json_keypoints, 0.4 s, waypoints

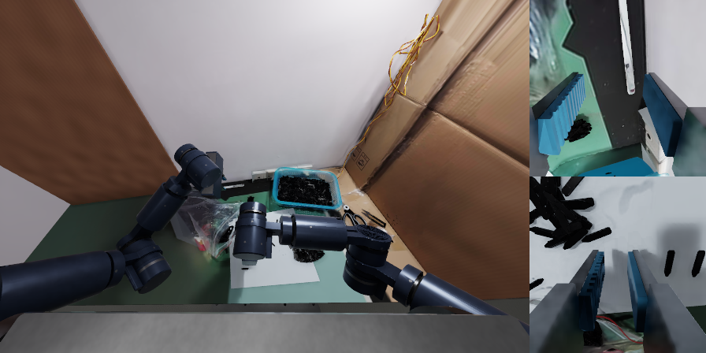R 348 57 45, 4 9 -99, -100 0 -4, 16. L 588 182 107, 37 -8 -93, 93 0 37, 39. Base. Head 0 51. Camera 154 1 703, 62 0 -78, 0 -100 0
{"right": {"points": [343.0, 46.3, 164.5, 366.3, 57.3, 45.9, 330.2, 57.5, 44.3]}, "left": {"points": [543.7, 192.4, 218.6, 615.3, 182.5, 118.3, 560.1, 182.4, 96.5]}, "base": [0.0, 0.0, 0.000], "head": [0.000, 0.899]}

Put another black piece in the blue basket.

{"right": {"points": [299.8, 62.8, 142.4, 318.4, 73.1, 22.9, 282.5, 73.0, 22.7]}, "left": {"points": [543.7, 192.4, 218.6, 615.4, 182.7, 118.3, 560.0, 182.5, 96.4]}, "base": [-0.3, -0.2, 0.000], "head": [0.000, 0.897]}
